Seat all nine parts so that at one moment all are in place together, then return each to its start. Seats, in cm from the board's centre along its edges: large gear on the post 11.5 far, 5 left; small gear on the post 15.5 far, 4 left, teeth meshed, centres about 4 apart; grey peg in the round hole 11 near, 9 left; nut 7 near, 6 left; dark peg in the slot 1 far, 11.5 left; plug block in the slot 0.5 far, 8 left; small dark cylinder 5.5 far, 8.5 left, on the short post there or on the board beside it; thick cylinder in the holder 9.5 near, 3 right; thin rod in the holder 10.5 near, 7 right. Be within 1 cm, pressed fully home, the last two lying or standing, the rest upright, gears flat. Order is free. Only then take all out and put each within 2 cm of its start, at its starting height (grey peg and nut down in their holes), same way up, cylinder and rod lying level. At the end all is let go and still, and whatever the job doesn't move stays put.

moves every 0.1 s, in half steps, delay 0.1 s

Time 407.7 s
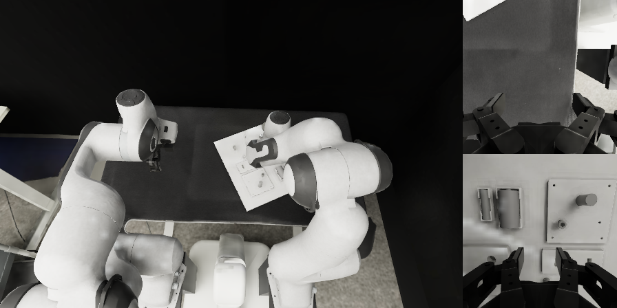C561 R543776401500600501409501459042e553634318 L436719368500600501497501400085e431635249

R579522689498490500500
R575524689498490500500
R573522689498490500500
R570524683498490500500
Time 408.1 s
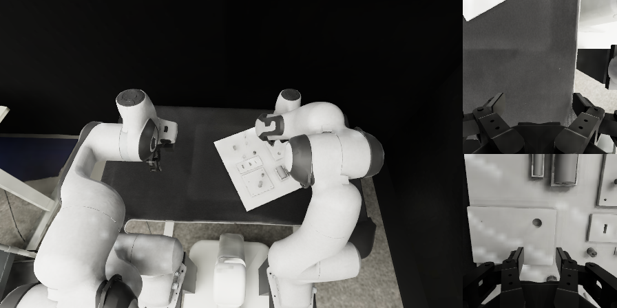C561 R554777426500600501410501456042e557644332 L436719368500600501497501400085e431635249

R570528679498490500500
R557532646500492502500
R543534614500492502500
R525530571500492502500
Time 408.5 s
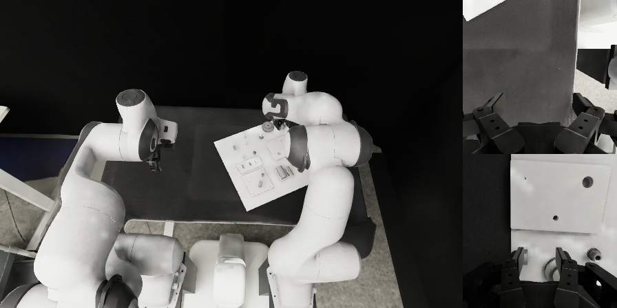C561 R563779448500600500411500454042e559655345 L436719368500600501497501400085e431635249

R514522541500492500500
R507512522500494500500
R505504512
R504500508
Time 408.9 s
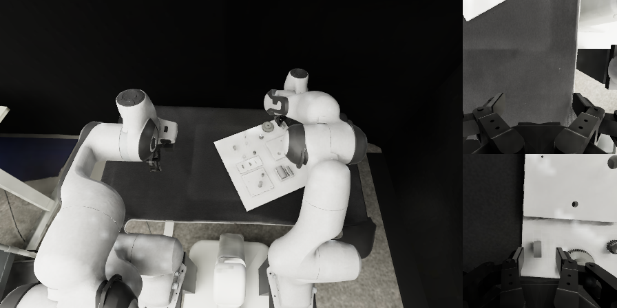C561 R564783452500600500411500454042e560661349 L436719368500600501497501400085e431635249

R504500508
R504502508
R504504506
R504506506
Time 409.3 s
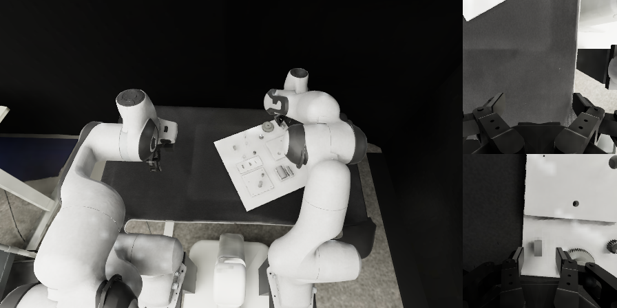C561 R564782452500600500412500452042e560661349 L436719368500600501497501400085e431635249

R504508504
R504506502
R504506502
R504504502
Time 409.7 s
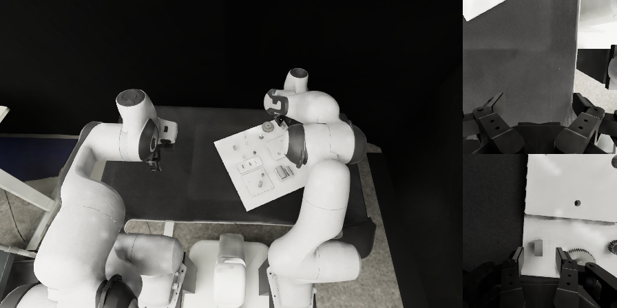C561 R564783453500600500412500452042e560662350 L436719368500600501497501400085e431635249

R504504502
R502504502
R500504502
R500504502
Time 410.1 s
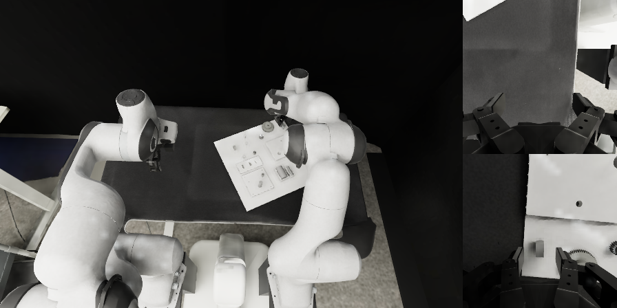C561 R565784453500600500412500452042e560662350 L436719368500600501497501400085e431635249

hold
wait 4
R498506500
R498512500
R498516502
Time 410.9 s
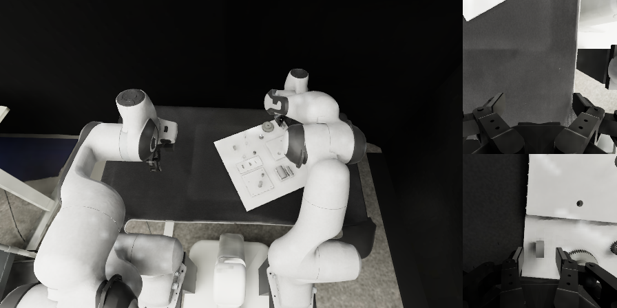C561 R565785453500600500412500452042e560663350 L436719368500600501497501400085e431635249

R498516502
R498516502
R498512502
R498510502
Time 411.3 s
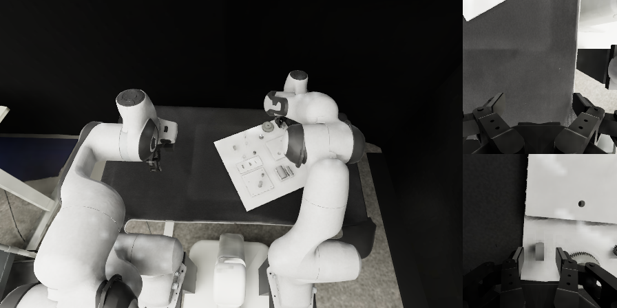C561 R565787453500600499412500452042e561663351 L436719368500600501497501400085e431635249

R498508502
R498506502
R498504502
R498504502
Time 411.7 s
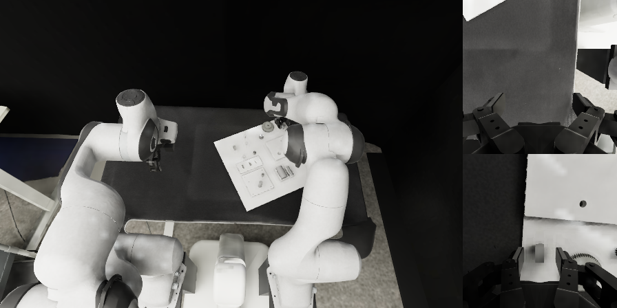C561 R565788453500600499412500452042e561664351 L436719368500600501497501400085e431635249

hold
hold
R500504502
hold
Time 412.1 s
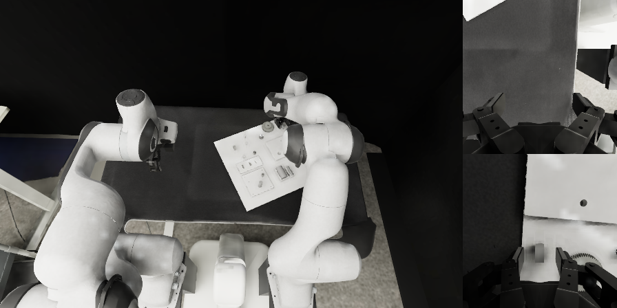C561 R565788453500600500412500452042e560664351 L436719368500600501497501400085e431635249

hold
hold
hold
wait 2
R498500498500502500460
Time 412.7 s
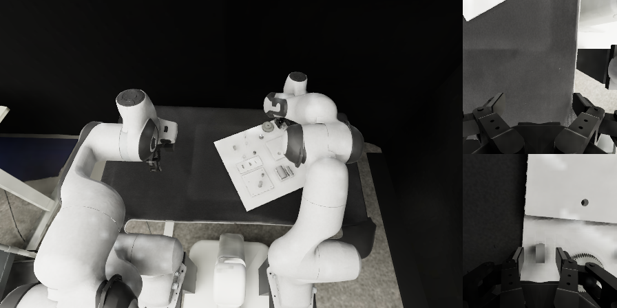C561 R565788453500600500412500452041e560664351 L436719368500600501497501400085e431635249

R498500498500502500460
R500500498500500500460
R500500498500500500476
R500500498500500500489
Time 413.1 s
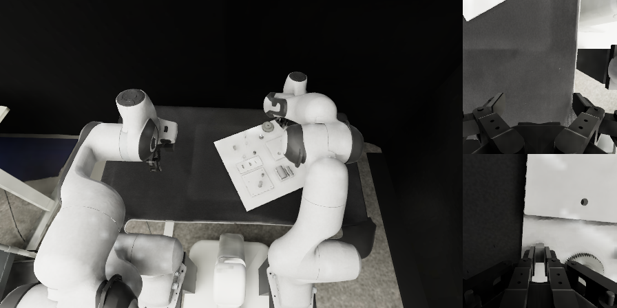C561 R565788453500600500412500452011e560664351 L436719368500600501497501400085e431635249

R500500498500500500489
R500500498500500500489
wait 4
R500480498
R502460500
R491434488500502500490
R483412475
R455424438498504500490
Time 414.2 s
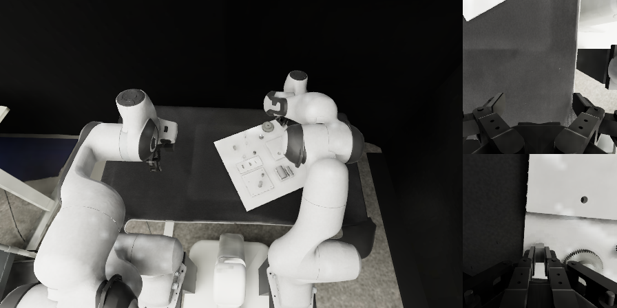C561 R564782454500600502413501452011e559661349 L436719368500600501497501400085e431635249

R432444403496506500490
R412468368494508500490
R401482352496508500490
R399488346498508500490
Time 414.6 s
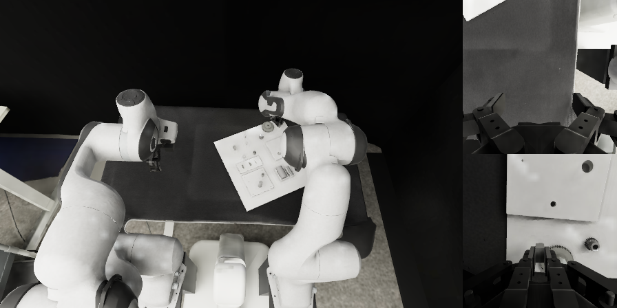C561 R551779441500600500412500453011e555652342 L436719368500600501497501400085e431635249

R401486344500508500490
R403484346500508500490
R405480348500508500490
R407480350500508500490
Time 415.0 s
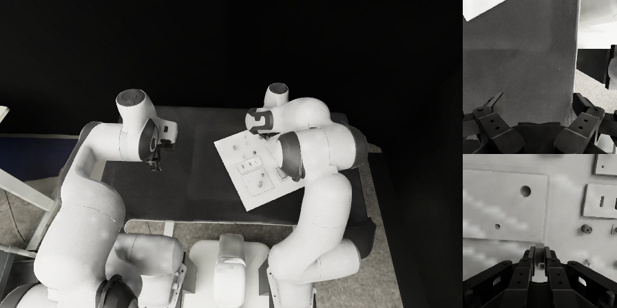C561 R538779425500600500411500455011e551645334 L436719368500600501497501400085e431635249

R407482354500508500490
R418502370500508500490
R431520385502508500490
R456528418502508500490
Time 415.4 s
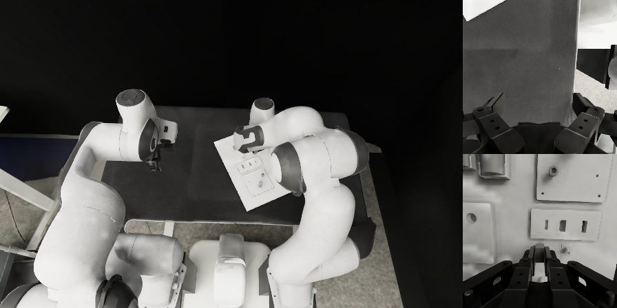C561 R523781406499600500410499457011e547639326 L436719368500600501497501400085e431635249

R479532445502506498490
R495520470
R501510486
R504506494
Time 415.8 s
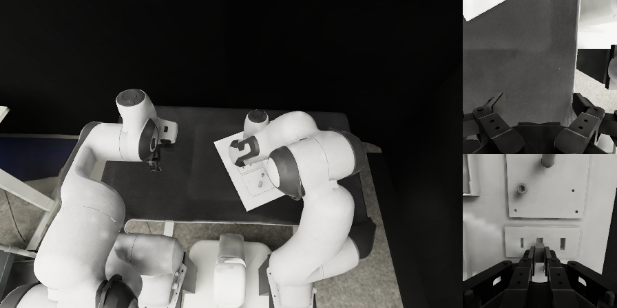C561 R521784401499600500409499458011e545639325 L436719368500600501497501400085e431635249

R504506496
R504506496
R504506494
R502506494
R502506494
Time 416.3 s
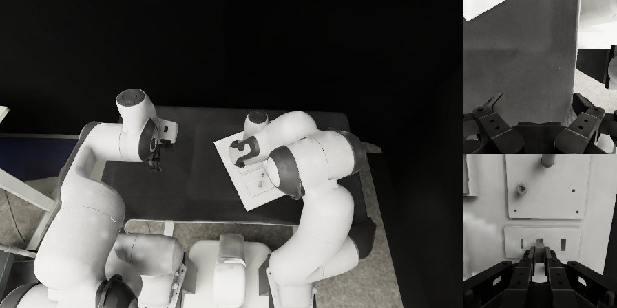C561 R521785401499600500409499459011e545639325 L436719368500600501497501400085e431635249

R502506496
R502506496
R500504498
R500504498
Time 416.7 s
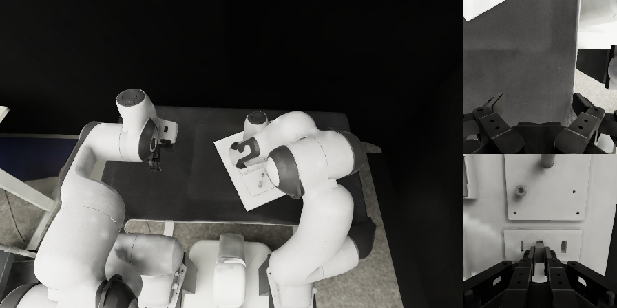C561 R521786400500600500409500459011e545639325 L436719368500600501497501400085e431635249

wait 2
R500502500
hold
R500502500
R500504500
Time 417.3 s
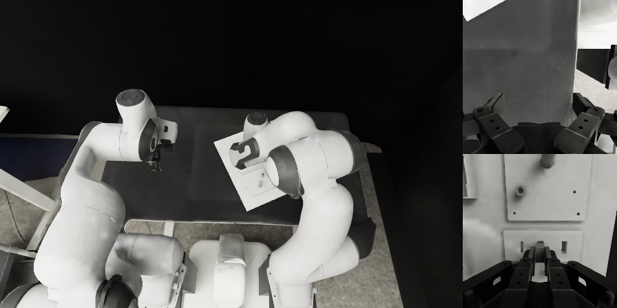C561 R521786400500600500409500459011e545639326 L436719368500600501497501400085e431635249

hold
hold
hold
R500502500
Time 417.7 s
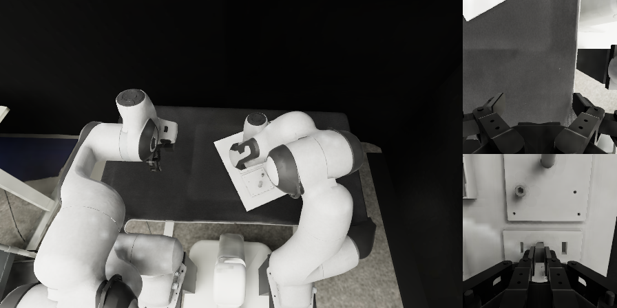C561 R521787400500600501409500459011e545640326 L436719368500600501497501400085e431635249

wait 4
R500502500
R500504500
R500508500
R500508500
R500510500
R500508502
R500508502
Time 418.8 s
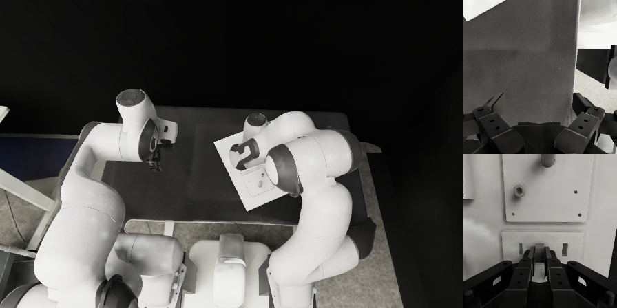C561 R521788400500600500409500459011e545640327 L436719368500600501497501400085e431635249

R500508502
R500508502
R500508502
R500508502
R500508502
R500508502
R500508502
R500508502
R500508502
R500504502
R500502500
R500502500500500500529
R500502500500500500529
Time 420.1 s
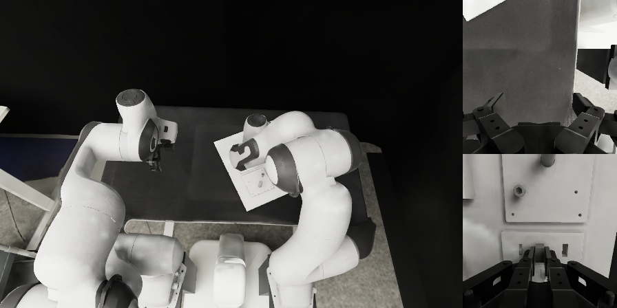C561 R521788400500600501409500459017e544640327 L436719368500600501497501400085e431635249

R500502500500500500529
R500500500500500500518
R500496500500500500505
R500494502
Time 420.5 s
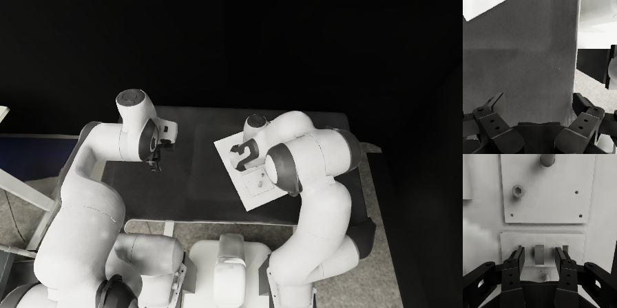C561 R521789400500600500409500459040e544641327 L436719368500600501497501400085e431635249

R500494502
R500494502
R500494502
R500494502
R500494502
R500494502
R500476502
R500460500
R500444498
R502436494
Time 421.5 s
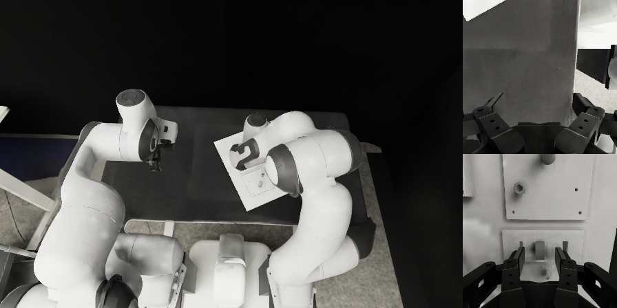C561 R521786401500600502409501459040e545639325 L436719368500600501497501400085e431635249

R508450506496500500519
R515470517496500500519
R533488559496500500517
R550502596
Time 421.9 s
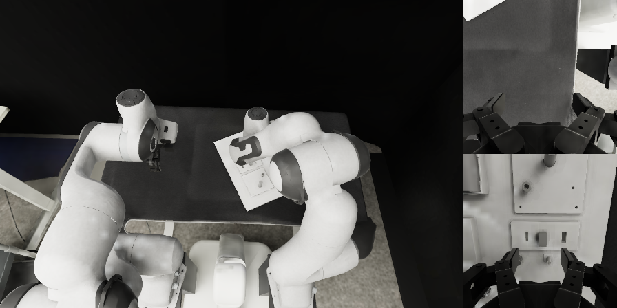C561 R522778404501600502408502460059e546637323 L436719368500600501497501400085e431635249

R566510633
R575518659494498502500
R574528671494496502500
R570532673492496504500
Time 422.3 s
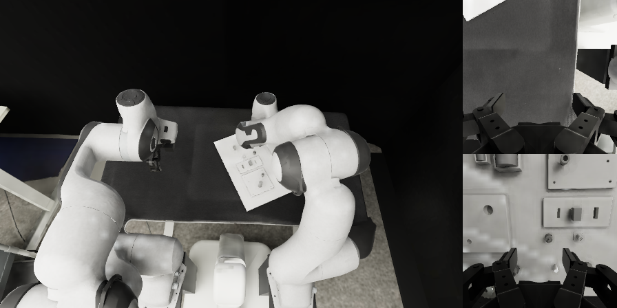C561 R535775426502600503408503461059e549643331 L436719368500600501497501400085e431635249

R560542667492496504500
R553548662492496506500
R536552631494496506500
R523554601494496508500
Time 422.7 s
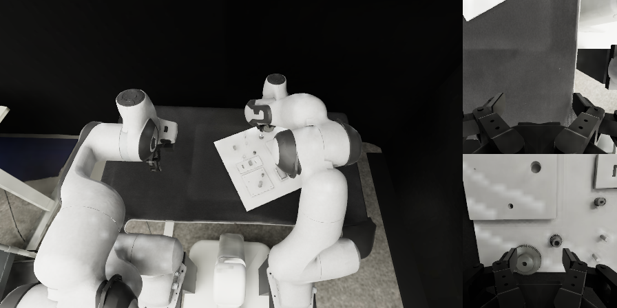C561 R545778445503600502408504462059e551653342 L436719368500600501497501400085e431635249

R505546560494494508500
R491536530494494508500
R487526513494494508500
R486518503494496508500
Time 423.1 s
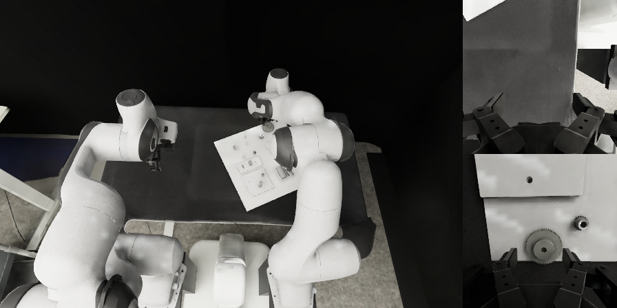C561 R547782453503600502408504461059e552660349 L436719368500600501497501400085e431635249

R486516501496496508500
R486516499496496508500
R486518499496496508500
R486518499496496508500
R486520499496496508500
R486520499496496508500
R486522499496496508500
R486522499496496508500
R486522499496496508500
R486522501496496508500
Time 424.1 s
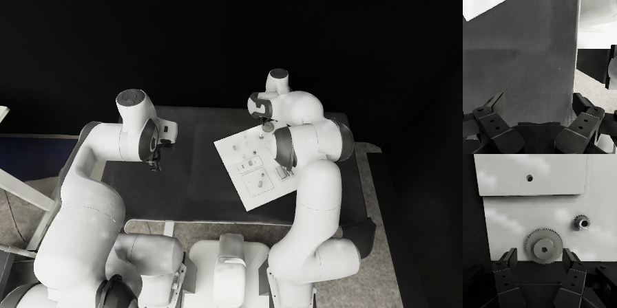C561 R547783453503600502408503461059e552661349 L436719368500600501497501400085e431635249

R486522501496496508500
R488520503496496506500
R492514502
R494508502
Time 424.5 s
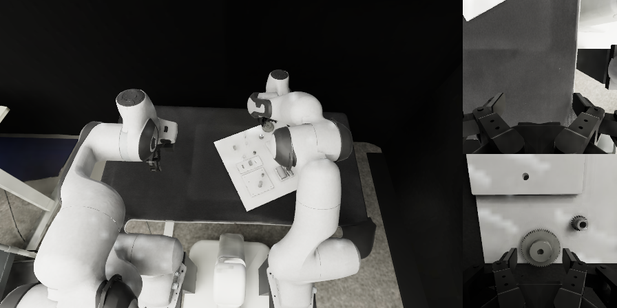C561 R546785453501600500408501460059e552662350 L436719368500600501497501400085e431635249

R496500502
R496496500
R498496500
hold
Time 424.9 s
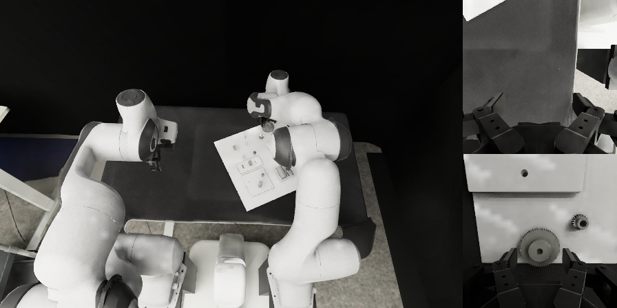C561 R545786453500600500408500460059e552663351 L436719368500600501497501400085e431635249

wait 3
R502506500
R502510500
R502512500
R502514500
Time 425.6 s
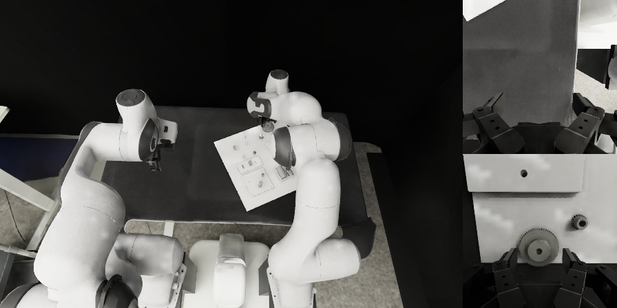C561 R545786453500600499408500460059e552664351 L436719368500600501497501400085e431635249

R502514502
R500512504
R500508506
R500506508
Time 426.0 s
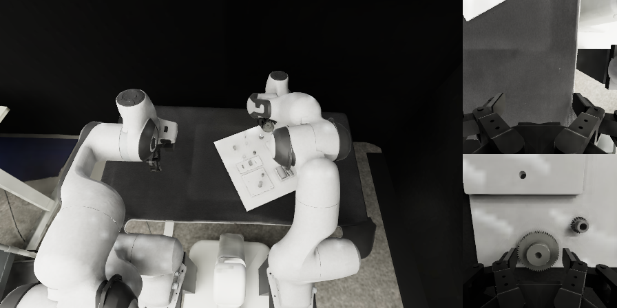C561 R545788452500600499408500460059e552664351 L436719368500600501497501400085e431635249

R500506508
R500506508
R500506506
R500506506
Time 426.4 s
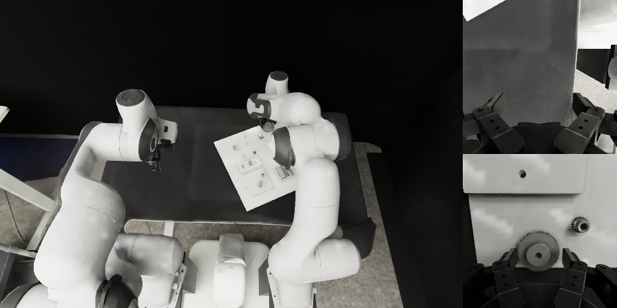C561 R545788452500600499408500460059e552665351 L436719368500600501497501400085e431635249

R500506506
R500506506
R500504506
R500504504
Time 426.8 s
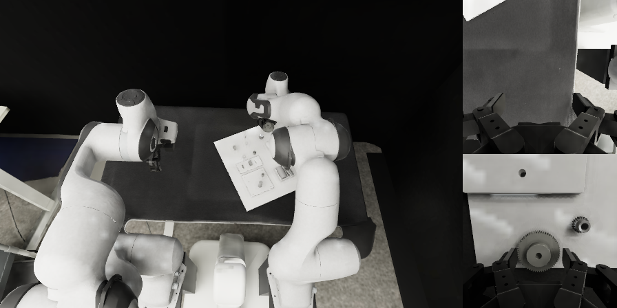C561 R545789453500600499408500460059e552665352 L436719368500600501497501400085e431635249

R500504504
R500502504
hold
hold
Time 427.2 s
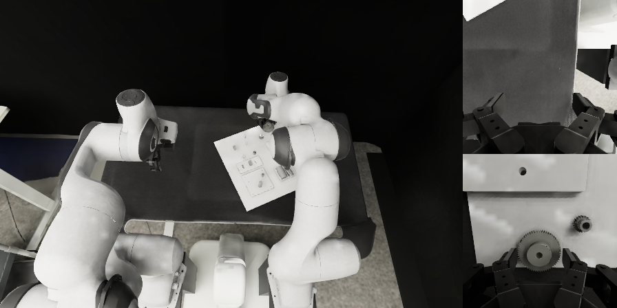C561 R545789453500600500408500460059e552665352 L436719368500600501497501400085e431635249

hold
hold
hold
R500500500500500500460
R500500500500500500460
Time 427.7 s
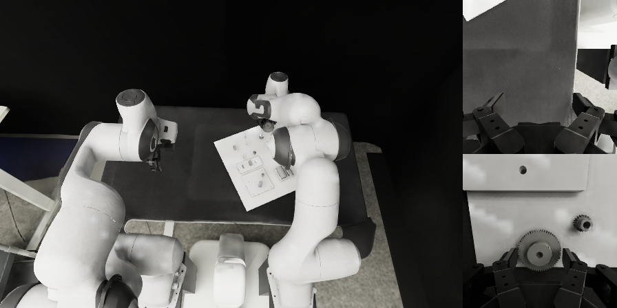C561 R545789453500600500408500460049e552665352 L436719368500600501497501400085e431635249

R500500500500500500460
R500500500500500500460
R500500498500500500469
R500500498500500500469
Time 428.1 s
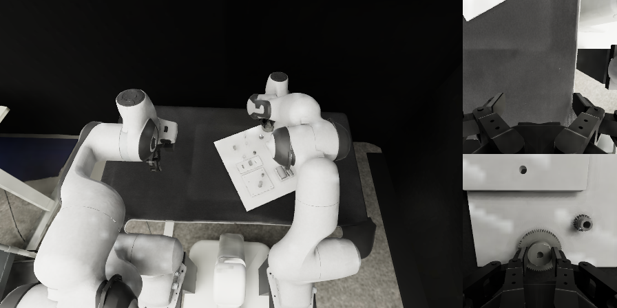C561 R545789453500600500408500460031e552665352 L436719368500600501497501400085e431635249

R500500498500500500469
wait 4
R500480500
R500462500
R498432496
R494404492
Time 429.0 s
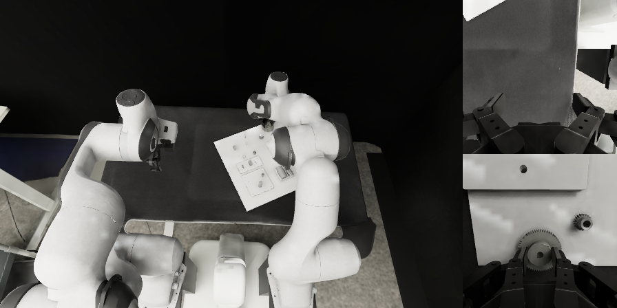C561 R545786454500600501408500460031e552663351 L436719368500600501497501400085e431635249

R470414465
R447434440
R413462402
R388484373
